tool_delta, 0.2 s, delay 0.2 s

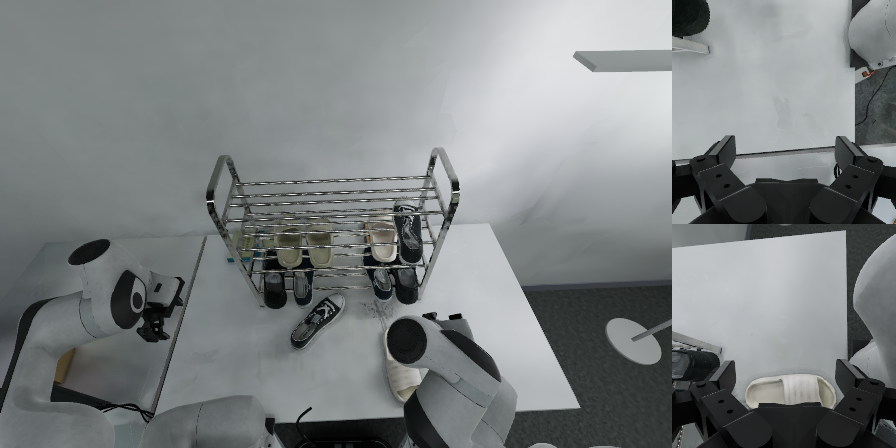R 256 762 250, 46 85 25, 13 22 -97, 85. L -458 767 321, 3 100 1, -5 1 -100, 85. Camera 1135, -1 76 65, 100 2 0

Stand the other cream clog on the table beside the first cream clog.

R506444511514497467499 L500500500500500500500
